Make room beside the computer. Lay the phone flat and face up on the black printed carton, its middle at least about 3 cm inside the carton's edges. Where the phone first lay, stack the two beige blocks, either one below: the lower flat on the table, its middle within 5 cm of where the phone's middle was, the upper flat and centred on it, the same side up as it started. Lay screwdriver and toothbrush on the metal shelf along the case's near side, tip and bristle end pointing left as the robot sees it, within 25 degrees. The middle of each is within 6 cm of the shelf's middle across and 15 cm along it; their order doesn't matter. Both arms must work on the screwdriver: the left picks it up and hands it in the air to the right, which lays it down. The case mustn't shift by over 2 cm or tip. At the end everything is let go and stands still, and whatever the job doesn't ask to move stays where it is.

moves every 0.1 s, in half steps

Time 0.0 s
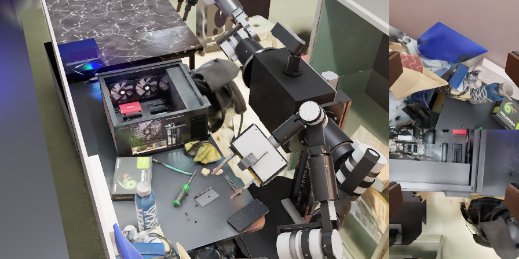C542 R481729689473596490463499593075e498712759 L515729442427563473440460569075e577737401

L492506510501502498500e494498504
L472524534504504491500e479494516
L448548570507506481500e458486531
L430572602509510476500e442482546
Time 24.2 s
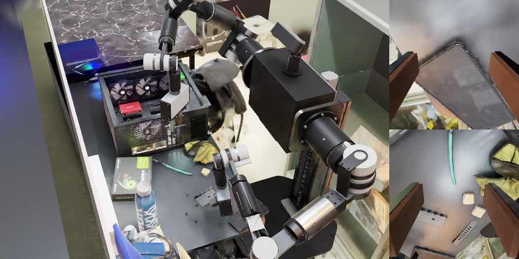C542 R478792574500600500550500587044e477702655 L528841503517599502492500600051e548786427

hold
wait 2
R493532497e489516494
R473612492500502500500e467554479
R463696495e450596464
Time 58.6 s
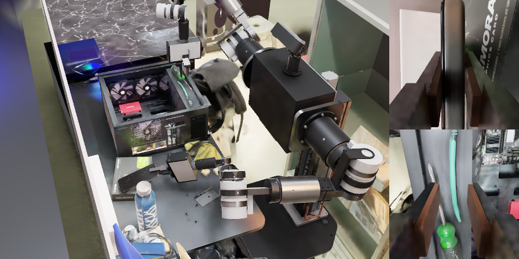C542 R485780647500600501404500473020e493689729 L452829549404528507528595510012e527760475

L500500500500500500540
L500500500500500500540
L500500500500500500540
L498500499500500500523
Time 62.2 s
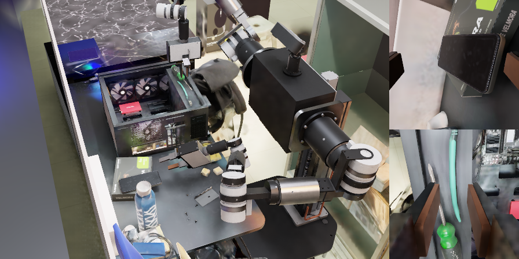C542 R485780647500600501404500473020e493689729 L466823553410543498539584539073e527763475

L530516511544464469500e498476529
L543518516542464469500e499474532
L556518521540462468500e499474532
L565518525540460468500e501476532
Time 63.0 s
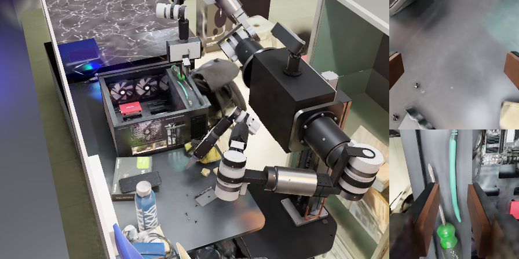C542 R485780647500600501404500473020e493689729 L492830562444582490528530591073e527754487

L551504519513480482500e502490518
L530502511508488490500e501494509
L511500504503496497500e500498504
hold
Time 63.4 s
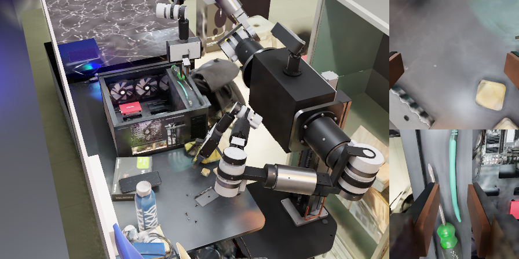C542 R485780647500600501404500473020e493689729 L498831564450586490523524594073e527753489

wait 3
L504506500504492495500e500506500
L520522499513474482500e498524493
L540538502524454464500e496546481
L557546509532440450500e497564475
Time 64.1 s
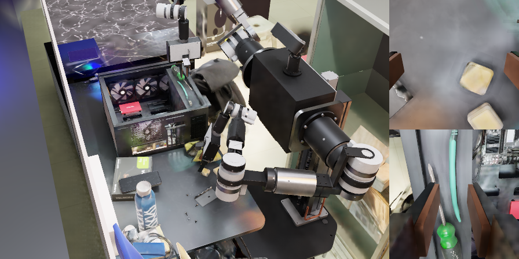C542 R485780647500600501404500473020e493689729 L504836564471595492501508600073e527759487

L570542518535432441500e501576470
L577532527532430437500e502578471
L572518529525438439500e507572477
L556506528519452449500e506560483
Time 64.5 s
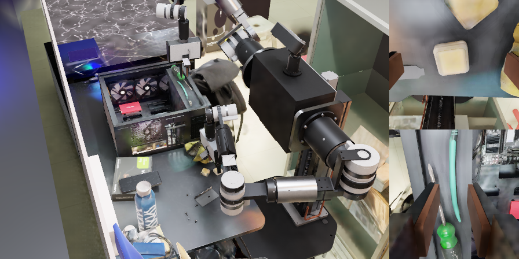C542 R485780647500600501404500473020e493689729 L519842569515598510454498589073e527774481

L533500519512470468500e504538489
L512498507505488487500e502514494
hold
hold
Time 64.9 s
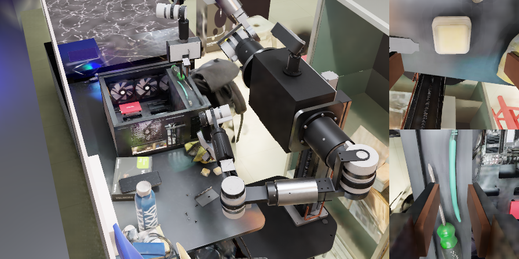C542 R485780647500600501404500473020e493689729 L522842571523596515446500584073e528778480

hold
hold
L500508500500500500479
L500512500500500500479
L501512498500500500491
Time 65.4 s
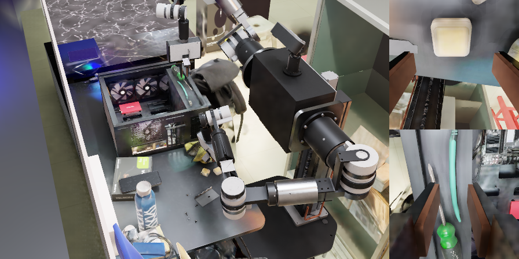C542 R485780647500600501404500473020e493689729 L522843571523596515446500584055e528778480

L501510498
L500510500
L500510500e498490499
L500508500e499488497
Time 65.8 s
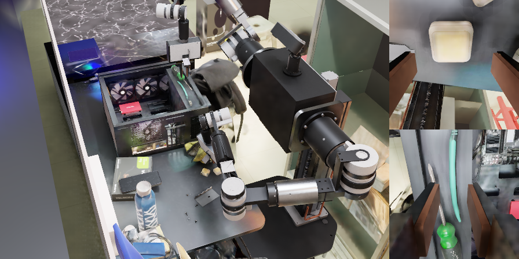C542 R485780647500600501404500473020e493689729 L522846571524596516446500584054e528778479

L499508497
L501508498
L501506498
L500506500
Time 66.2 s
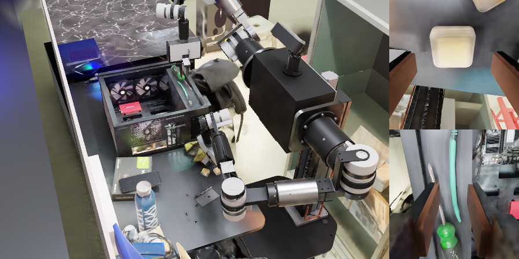C542 R485780647500600501404500473020e493689729 L522847570523596515446500584054e528778479

L500506500
L500504500
L500504500e498488499
L500506500e498488499
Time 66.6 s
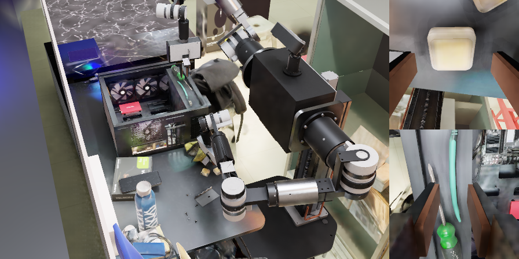C542 R485780647500600501404500473020e493689729 L522848571524596516446500584054e528778479

L499506497
L501504498
L500504500
L500506500
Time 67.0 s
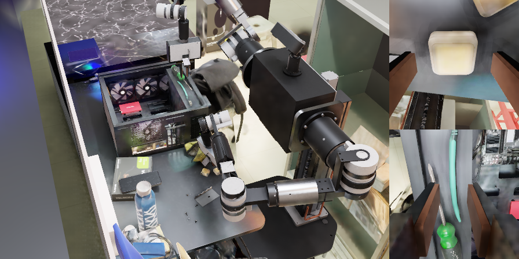C542 R485780647500600501404500473020e493689729 L522849570523596515446500584054e528778479

L500506500
L500504500
L500504500
hold
